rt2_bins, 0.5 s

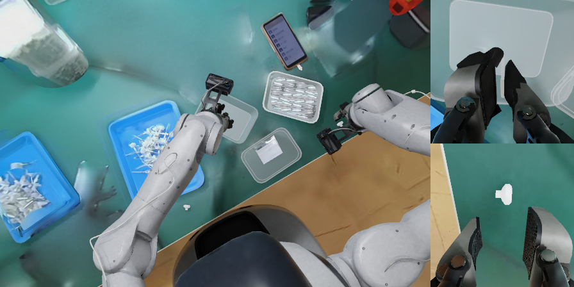R 243 -474 50, 0 0 -100, 99 10 0, 36. L 426 -157 103, 18 -37 -91, -73 -67 13, 1. Camera 260 -40 1360, 8 -5 -100, -48 -88 0

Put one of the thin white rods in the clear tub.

0 128 128 128 128 128 128 180 128 123 125 127 126 128 255
